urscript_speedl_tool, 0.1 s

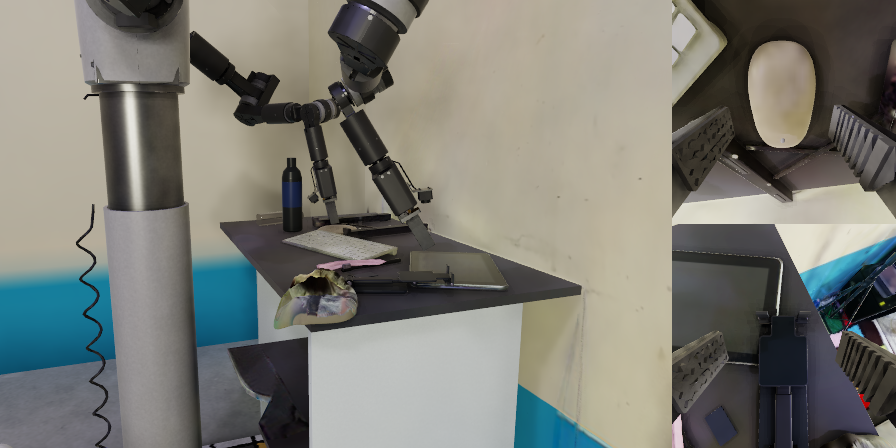R 155 200 952, 52 85 -4, -6 -1 -100, 80. L -9 253 1471, 22 98 2, -9 0 100, 69. Camera 301, 0 18 98, 100 0 0

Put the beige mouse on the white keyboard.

speedl(in_tool([0.000, 0.000, 0.000, 0.00, 0.00, 0.00]), a=5) # right
rq_move(1) # right
speedl(in_tool([0.009, 0.002, 0.056, 0.00, 0.00, 0.00]), a=5) # left
rq_move(44) # left
